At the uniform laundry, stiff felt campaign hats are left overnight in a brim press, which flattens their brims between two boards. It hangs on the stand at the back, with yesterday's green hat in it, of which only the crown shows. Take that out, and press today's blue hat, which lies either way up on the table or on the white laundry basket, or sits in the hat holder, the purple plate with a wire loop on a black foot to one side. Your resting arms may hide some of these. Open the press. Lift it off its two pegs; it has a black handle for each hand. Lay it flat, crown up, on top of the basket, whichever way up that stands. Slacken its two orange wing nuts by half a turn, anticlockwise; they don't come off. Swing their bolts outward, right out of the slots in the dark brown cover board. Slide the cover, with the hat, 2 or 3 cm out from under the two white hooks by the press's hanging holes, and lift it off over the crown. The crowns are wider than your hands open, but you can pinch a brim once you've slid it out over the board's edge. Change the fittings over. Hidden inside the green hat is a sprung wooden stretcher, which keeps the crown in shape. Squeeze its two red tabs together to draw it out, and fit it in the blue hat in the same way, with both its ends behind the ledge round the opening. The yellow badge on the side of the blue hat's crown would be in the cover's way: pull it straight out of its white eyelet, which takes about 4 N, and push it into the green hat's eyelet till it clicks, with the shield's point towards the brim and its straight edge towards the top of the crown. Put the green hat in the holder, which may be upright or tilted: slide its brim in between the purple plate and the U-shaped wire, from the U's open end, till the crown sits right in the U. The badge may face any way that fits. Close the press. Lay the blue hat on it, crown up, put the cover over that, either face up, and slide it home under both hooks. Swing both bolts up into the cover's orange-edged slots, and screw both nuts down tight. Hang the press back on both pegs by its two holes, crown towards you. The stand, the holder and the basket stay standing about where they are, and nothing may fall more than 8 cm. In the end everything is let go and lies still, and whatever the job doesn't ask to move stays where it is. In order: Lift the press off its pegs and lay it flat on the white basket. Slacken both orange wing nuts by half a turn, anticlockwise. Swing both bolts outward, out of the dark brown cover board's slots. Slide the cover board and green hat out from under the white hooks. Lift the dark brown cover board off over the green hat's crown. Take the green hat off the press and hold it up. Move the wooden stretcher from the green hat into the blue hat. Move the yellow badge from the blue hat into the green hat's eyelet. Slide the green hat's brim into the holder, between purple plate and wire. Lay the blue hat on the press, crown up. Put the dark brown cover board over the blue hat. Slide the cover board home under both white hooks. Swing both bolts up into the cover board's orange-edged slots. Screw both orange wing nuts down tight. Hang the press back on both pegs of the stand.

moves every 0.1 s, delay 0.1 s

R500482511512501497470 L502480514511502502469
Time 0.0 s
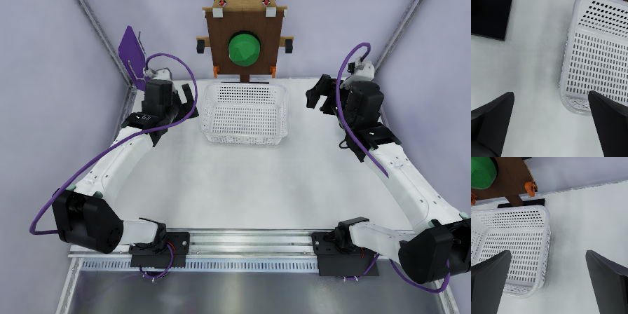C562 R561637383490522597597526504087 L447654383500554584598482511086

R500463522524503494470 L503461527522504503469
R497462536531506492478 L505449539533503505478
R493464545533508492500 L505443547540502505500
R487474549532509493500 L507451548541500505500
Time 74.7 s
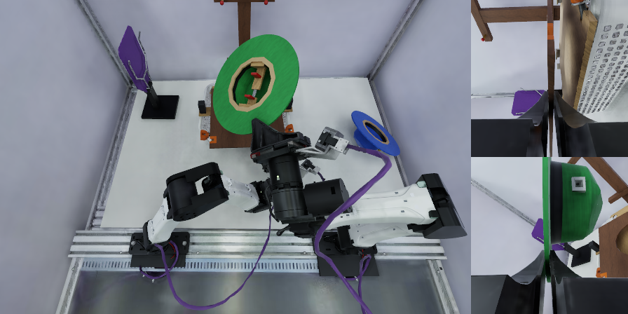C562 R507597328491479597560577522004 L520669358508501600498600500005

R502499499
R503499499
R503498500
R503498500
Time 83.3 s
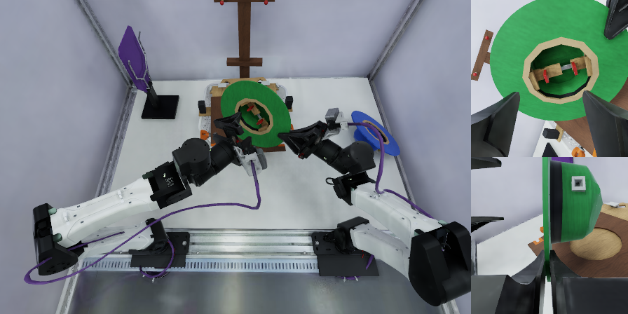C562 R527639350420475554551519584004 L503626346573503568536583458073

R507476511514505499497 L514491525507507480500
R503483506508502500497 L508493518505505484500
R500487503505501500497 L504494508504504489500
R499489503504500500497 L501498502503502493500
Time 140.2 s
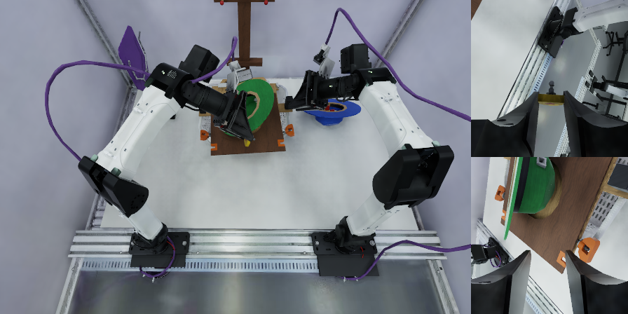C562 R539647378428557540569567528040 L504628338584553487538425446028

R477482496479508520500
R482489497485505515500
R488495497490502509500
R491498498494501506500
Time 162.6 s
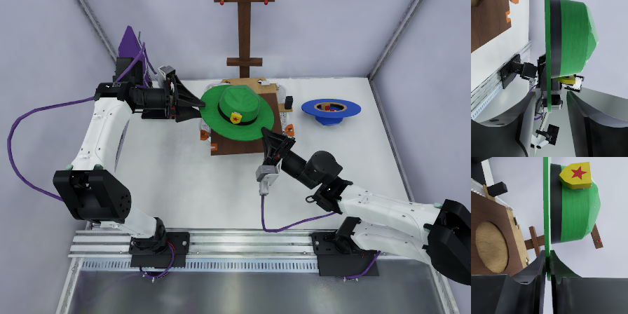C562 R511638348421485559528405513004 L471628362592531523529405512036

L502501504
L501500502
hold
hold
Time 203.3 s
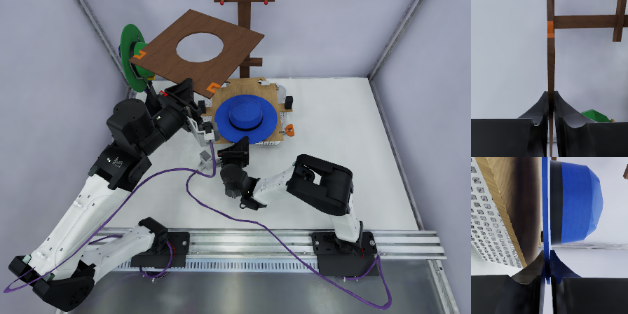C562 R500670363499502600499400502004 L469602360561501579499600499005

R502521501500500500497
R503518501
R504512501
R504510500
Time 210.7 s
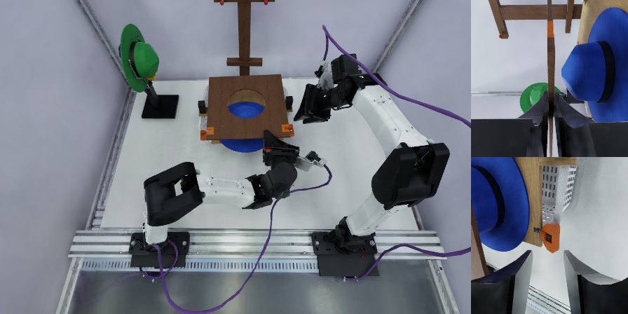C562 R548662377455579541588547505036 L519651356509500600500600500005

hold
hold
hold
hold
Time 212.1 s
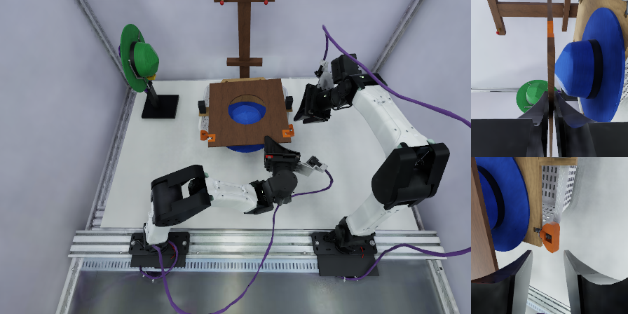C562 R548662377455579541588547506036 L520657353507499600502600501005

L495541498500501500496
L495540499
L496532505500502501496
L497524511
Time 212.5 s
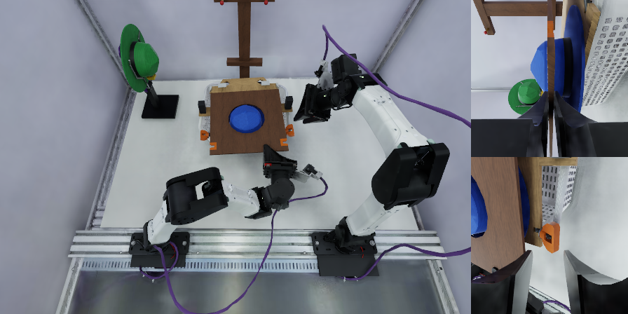C562 R548662377455579541588547506036 L520668352507499600501600501005

L496515517
L497508522500502501496
L498506524
L501504524500502500496
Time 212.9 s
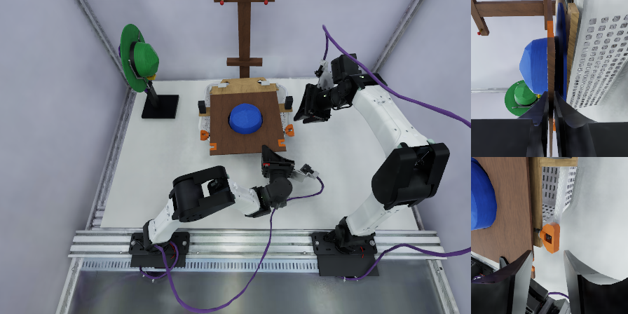C562 R548662377455579541588547506036 L519673356506499600499600501005

L503507517
L503510510
L502511505500503500496
L502508503
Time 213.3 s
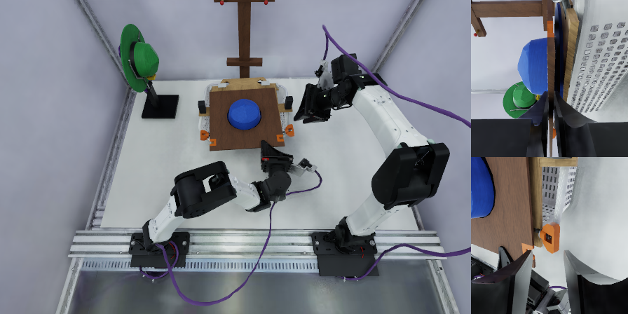C562 R548662377455579541588547506036 L518674361505500600499600501005

L501504503
L501501503
L501500503
L501501502
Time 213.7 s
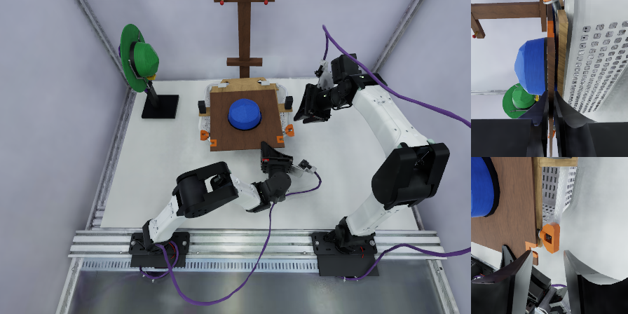C562 R548662377455579541588547506036 L519675361506500600498600500005

L501501502
L500502502
L500502501
L499503500
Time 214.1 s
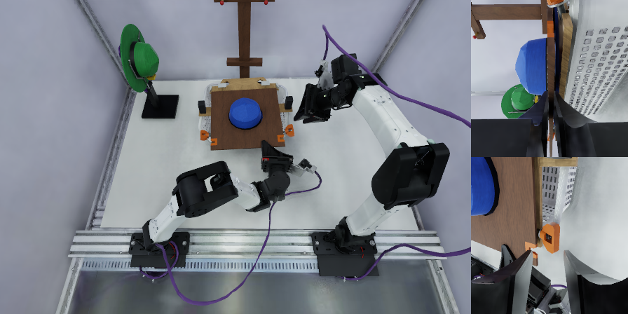C562 R548662377455579541588547506036 L519675361507499600500600501005

L499503499
L499504499
L498503499
L498503499
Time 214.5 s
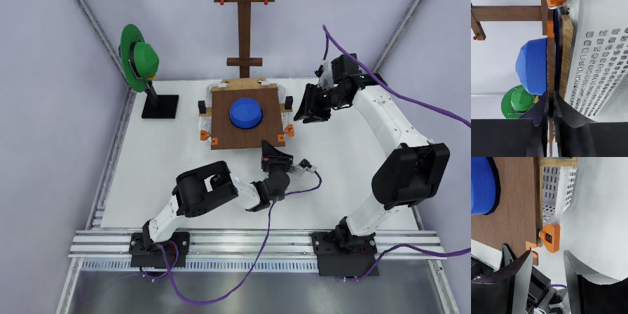C562 R548662377455579542588547506036 L519675362508499600500600501005

L499502499
hold
hold
hold
L499500500500499500540
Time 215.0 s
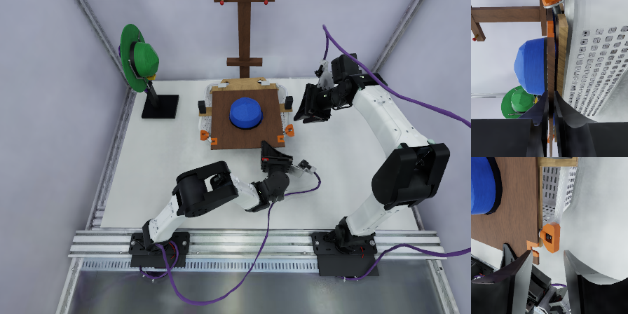C562 R548662377455579542588547506036 L519676361508499600499600501005

L499500500500499500540
L499500500500499500540
L499500499500499501522
L499501500500499501518
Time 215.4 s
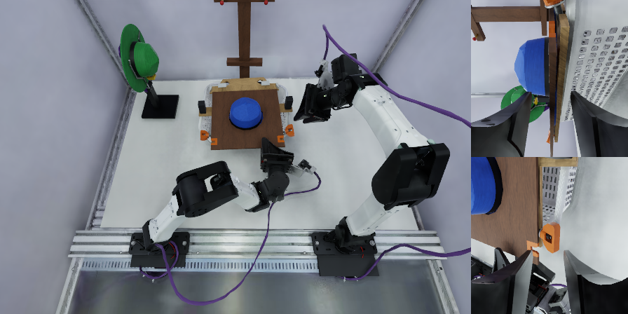C562 R548662377455579542588547506036 L519675361508499600500600501049

L500500500500500501510
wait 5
L499500500500499500500
L498500499
L496505484498498499500
L494511469497497498500
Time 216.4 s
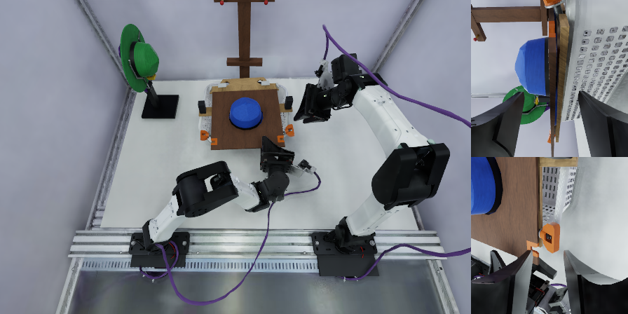C562 R548662377455579542588547506036 L519675361508499600499600501063

L497517458491496489500
L504519451487497479500
L507507459482495469500
L506493469479493463500
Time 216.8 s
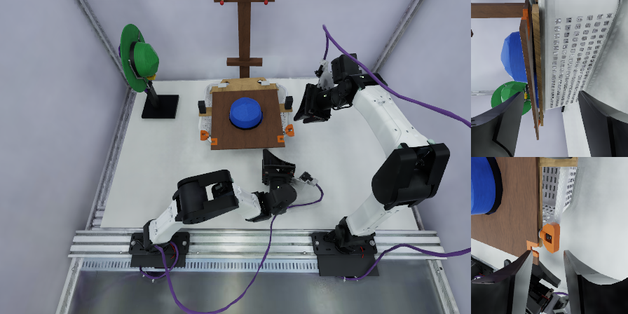C562 R548662377455579542588547506036 L521682350508507599505600493063

L499483479473489458500
L489482480467486456500
L479487483462484455500
L472490484457481453500
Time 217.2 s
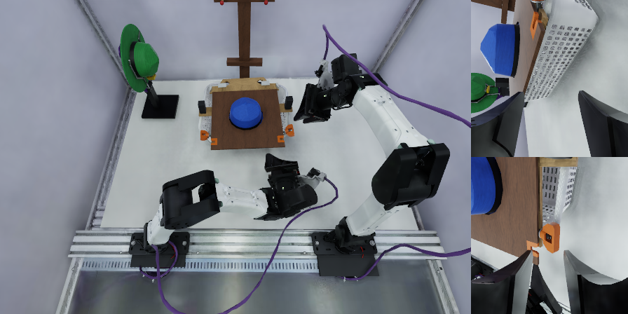C562 R548662377455579542588547506036 L525679345509522597537590477063

L465492488455476452500
L460494492455471453500
L458499495458467458500
L462505493461466464500
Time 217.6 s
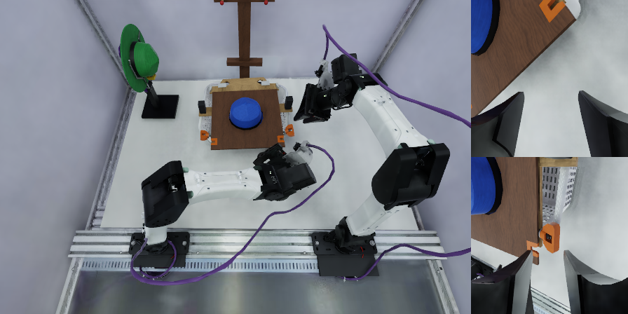C562 R548662377455579542588547506036 L519676345508552585575553460063

L467507494465466470500
L469504497469465473500
L473496500475467477500
L476492502480470481500
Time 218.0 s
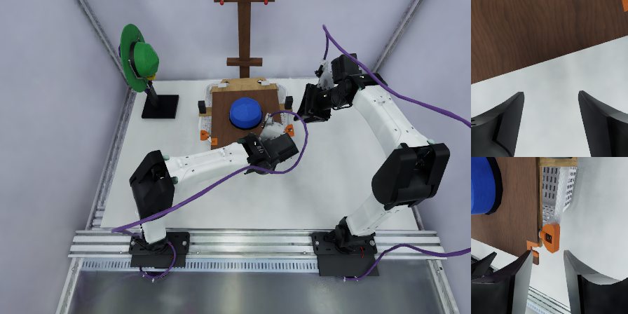C562 R548662377455579542588547506036 L509679348501575566596518478063

L482490501486477486500
L486490501491483490500
L491491497494490494500
L494491496497494497500
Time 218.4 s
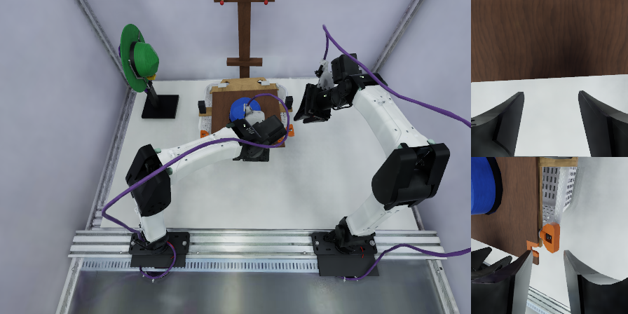C562 R548662377455579542588547506036 L505678351498583556600504497063

L496490496498496498500
L496490497499497498500
L496491497499497499500
L495491498
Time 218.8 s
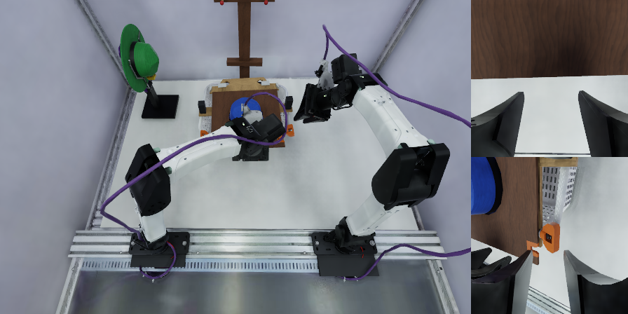C562 R548662377455579542588547506036 L504678350498585553600502500063

L495491498
L496493499
L497495499
L498496500
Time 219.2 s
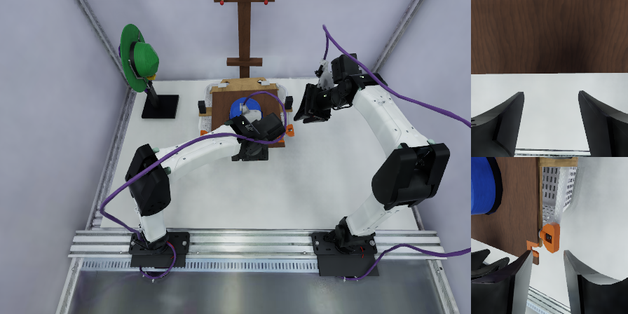C562 R548662377455579542588547506036 L503677350497585552600502502063

L499496501
L500497501
hold
hold
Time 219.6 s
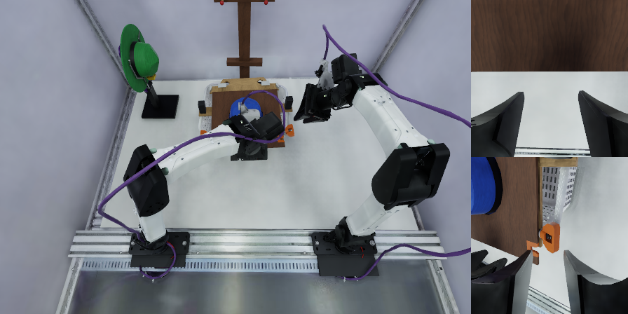C562 R548662377455579542588547506036 L503676350497585553600501503063

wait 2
L501503509501502500500
L502505518
L501505521
L502505521
L504508517499503501500
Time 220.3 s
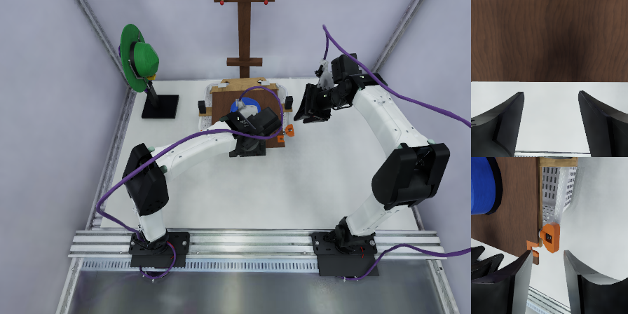C562 R548662377455579542588547506036 L502675354498584554600500504063

L506511515498503502500
L506514515498503502500
L504515515498503503500
L503515515498503503500
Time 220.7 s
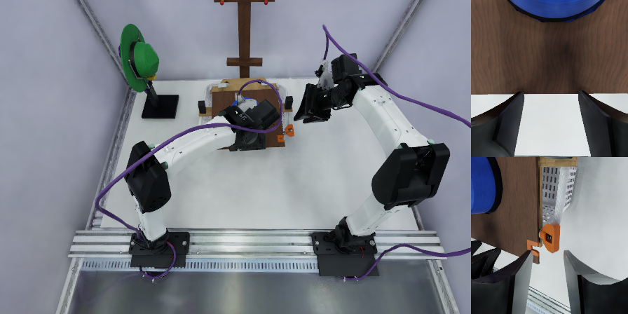C562 R548662377455579542588547506036 L502673358499584554600498504063

L503515517498503503500
L503515518498503503500
L502516517499502503500
L502516516499502503500
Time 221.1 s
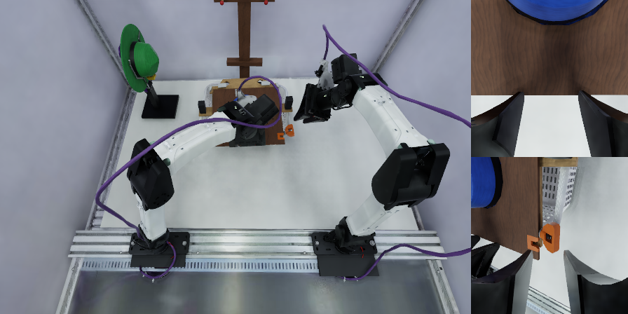C562 R548662377455579542588547506036 L502673361500584554600498504063

L502516516499502503500
L503516516
L503516516
L503517508499501502500
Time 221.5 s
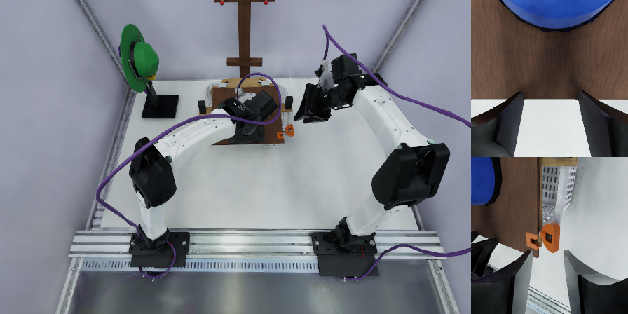C562 R548662377455579542588547506036 L502673364499584554600498504063

L504517500
L504517493
L504517487499502503500
L503517489499502503500
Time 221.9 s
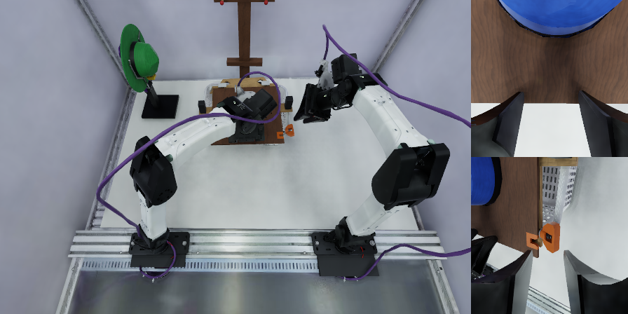C562 R548662377455579542588547506036 L502673365499584554600498504063

L502517490498501503500
L502517490497501502500
L501517491497501503500
L501517491497501503500
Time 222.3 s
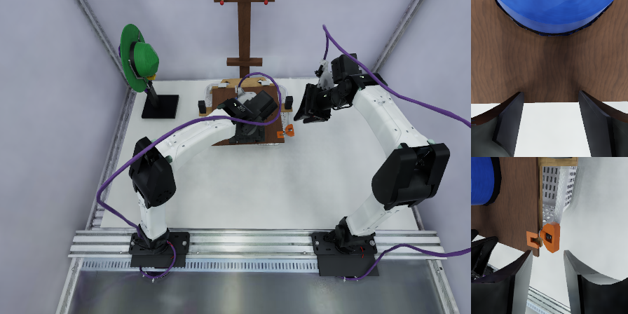C562 R548662377455579542588547506036 L502673365499583556600498503063

L501517491497501503500
L501516491496501502500
L501516491496501502500
L501516491495501501500
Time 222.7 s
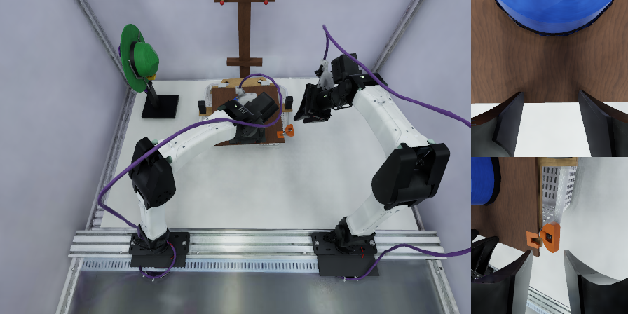C562 R548662377455579542588547506036 L502673365499582557600499503063

L501516491495501501500
L501516491494501501500
L501516491494501502500
L501516491494501502500
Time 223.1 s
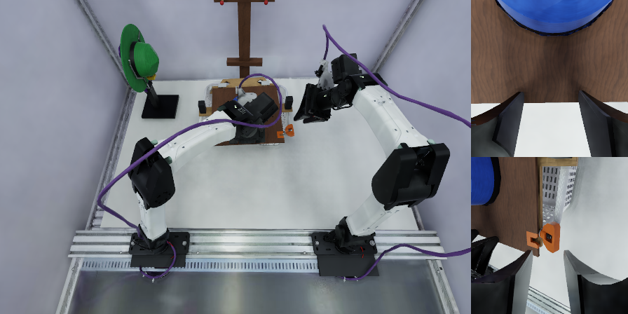C562 R548662377455579542588547506036 L502673365499582557600499503063

L499510492494501503500
L498504492493500503500
L499499492494500503500
L500495491494499502500
L505496489498500500500
L508499484
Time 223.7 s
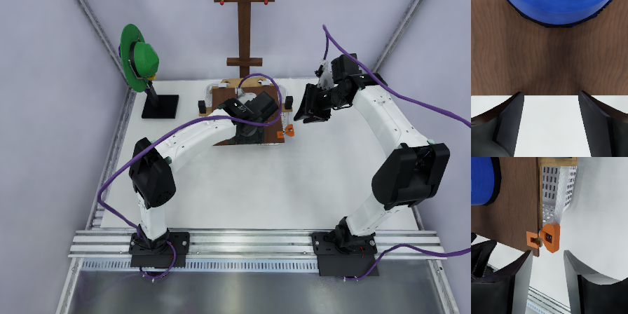C562 R548662377455579542588547506036 L501672363497584554600500504063

L507508486
L503515491
L498517498
L498515502501499499500
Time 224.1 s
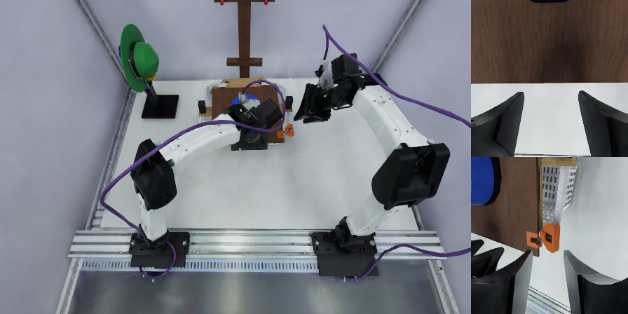C562 R548662377455579542588547506036 L503676358497585552600502503063

L500507505
L501499506503500498500
L503494506503500497500
L502494505503500498500
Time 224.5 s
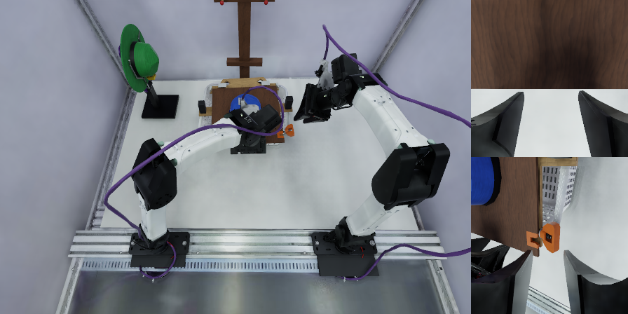C562 R548662377455579542588547506036 L502680357496586551600503503063

L501494505502500498500
L500494504
L500495504
L500495502
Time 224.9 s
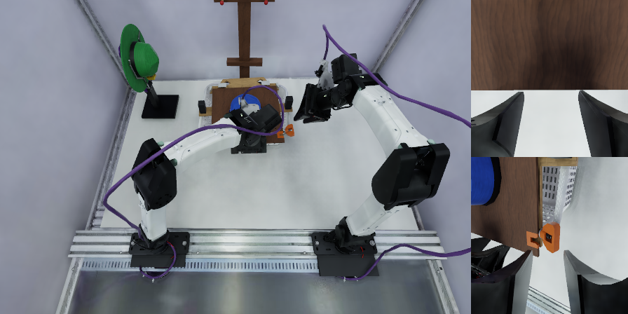C562 R548662377455579542588547506036 L503679358497585552600502503063

L500498502
hold
L499502500
L498502500
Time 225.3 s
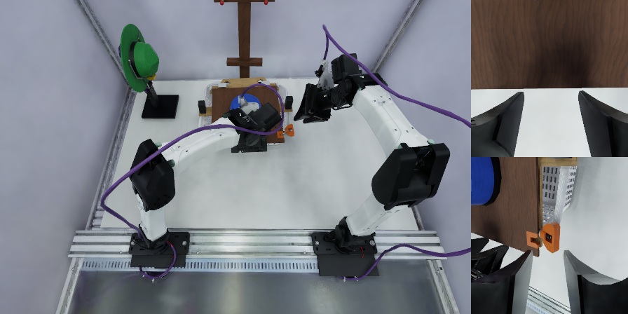C562 R548662377455579542588547506036 L503678358498585553600500503063

L498502500
L498502500
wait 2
L500500504503500500500
L501499507506500500500
L501499507508500500500
L501496508510500500500
L501493508510500500500
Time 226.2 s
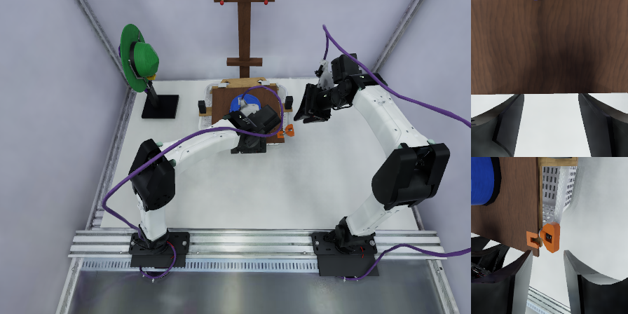C562 R548662377455579542588547506036 L503680359498584554600501503063

L501492509510500500500
L502492509508500500500
L502493510506500500500
L502493512505500500500
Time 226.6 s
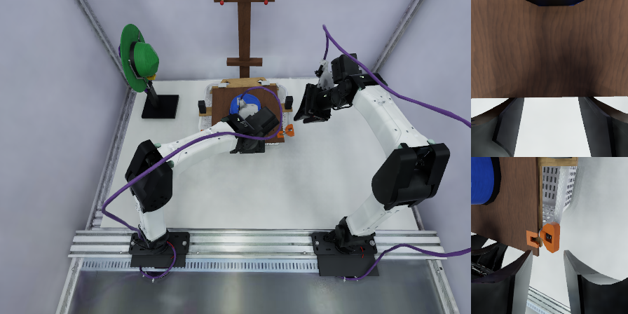C562 R548662377455579542588547506036 L502680360498581558600501502063

L502493514504500500500
L503493516504500500500
L503493518504499499500
L505493520504499499500
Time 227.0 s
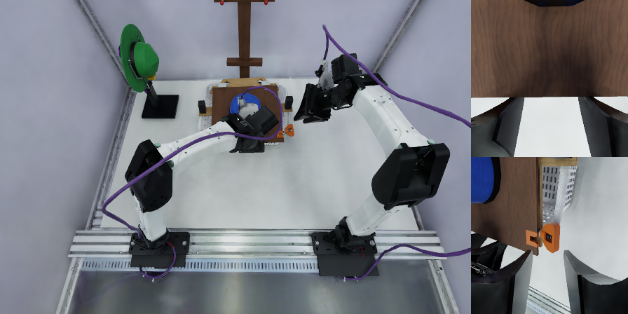C562 R548662377455579542588547506036 L501680361498581559600502501063

L506493520504498498500
L507495517504498498500
L507498514503499499500
L507499511503499499500
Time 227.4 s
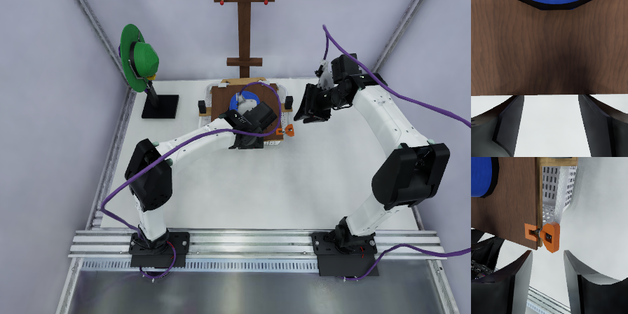C562 R548662377455579542588547506036 L501678363498580560600501502063

L507499511
L507499511503499499500
L507499511
L506499510
L505499508
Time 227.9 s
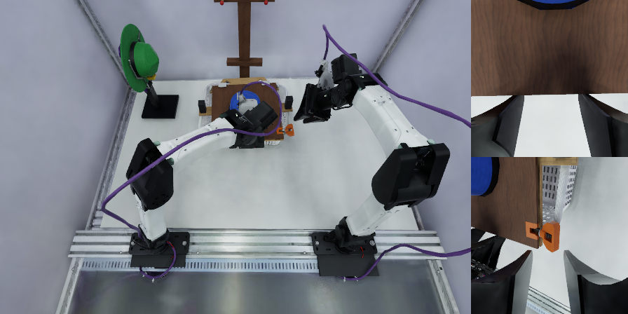C562 R548662377455579542588547506036 L502678364498580560600501502063

L503498507
L502498505
L501498504
L501498503
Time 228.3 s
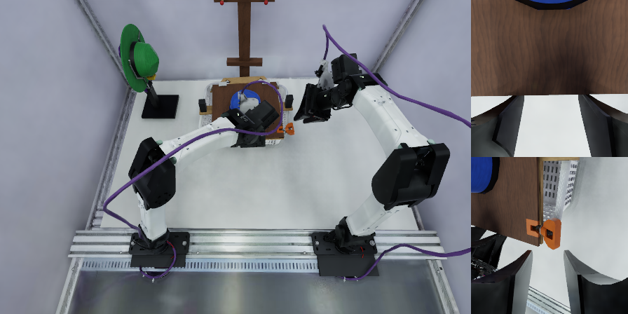C562 R548662377455579542588547506036 L503679365498579561600501502063

L501499502
hold
hold
hold
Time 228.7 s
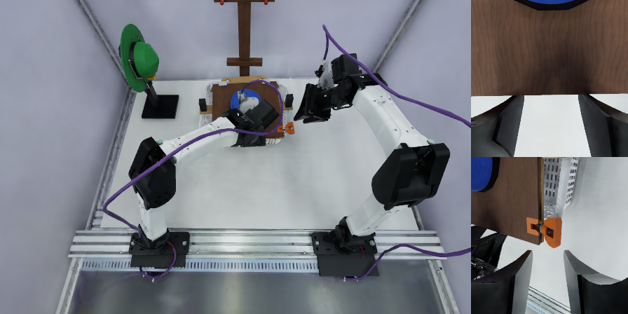C562 R548662377455579542588547506036 L503678366498579562600500502063

hold
R496502500496500505514 L498498487495501501486
R492503500492500511514 L497496475490501502486
R492505502490500512510 L497484469481504498490
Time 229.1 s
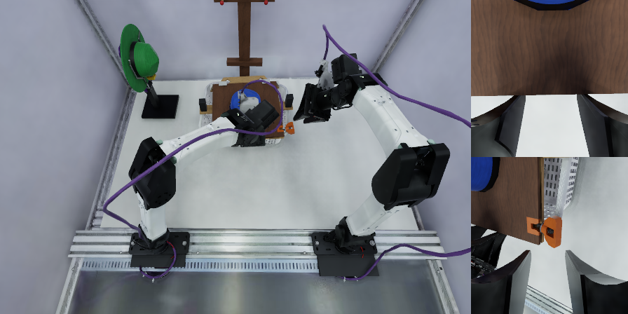C562 R548662377454579541588548506044 L503678366498579562600500503055

R493508504489500511500 L495474463473507494500
R495507504492500508500 L480463470470511482500
R495501503495500505500 L463457479470513473500
R496497502498500504500 L440461486477512468500
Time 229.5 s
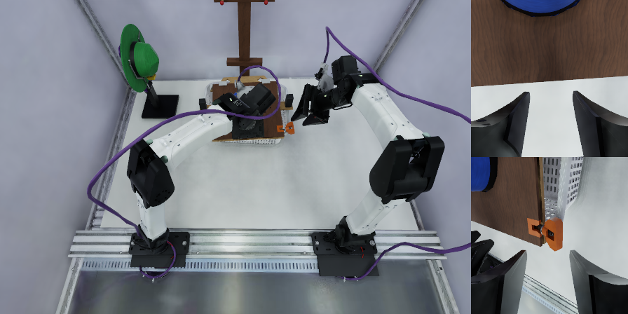C562 R547664377449578536584554501050 L502667367509585553599489501050

R497496503498500503500 L432457489487512465500
R497496503498500503500 L436474490492513468500
R497496503499500503500 L445488498495515470500
R497497503499500503500 L460509501494514476500
